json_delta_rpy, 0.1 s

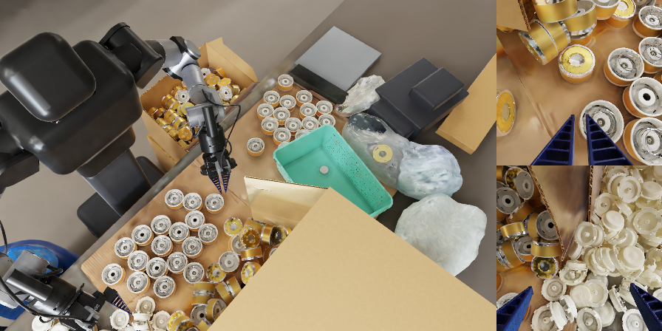R 434 -330 213, 77 19 -61, 25 -97 1, 103. L 330 187 105, 59 -40 -70, -50 -86 7, 14. Camera 732 -133 1288, -30 34 -89, 75 66 0

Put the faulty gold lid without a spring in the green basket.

{"left": {"position": {"x": -0.8, "y": -23.8, "z": -2.4}, "rotation": {"roll": 0.3, "pitch": -0.8, "yaw": -4.0}, "grip": 0.13}}
